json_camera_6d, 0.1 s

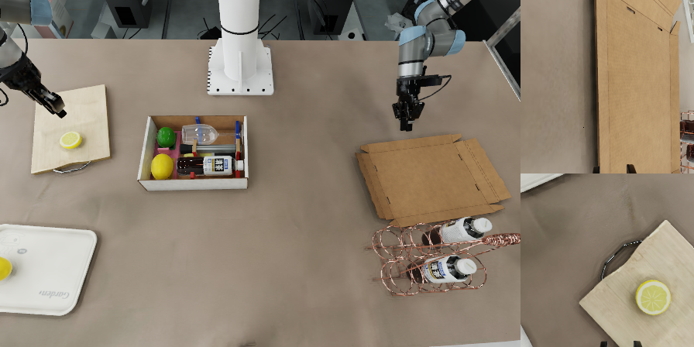R -559 -171 712, -5 43 90, -89 -43 15, 26. L 529 -167 939, 9 96 26, 14 24 -96, 26. Camera 799, 5 -43 -90
{"right": {"position": [-0.559, -0.171, 0.712], "rotation": [-0.453, 0.793, -0.408, -0.890, -0.430, 0.153], "gripper": 0.026}, "left": {"position": [0.529, -0.167, 0.939], "rotation": [0.985, -0.125, 0.116, 0.143, 0.243, -0.959], "gripper": 0.026}}

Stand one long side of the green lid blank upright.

{"right": {"position": [-0.559, -0.171, 0.712], "rotation": [-0.452, 0.793, -0.408, -0.890, -0.429, 0.153], "gripper": 0.026}, "left": {"position": [0.528, -0.138, 0.957], "rotation": [0.985, -0.121, 0.121, 0.148, 0.240, -0.959], "gripper": 0.026}}
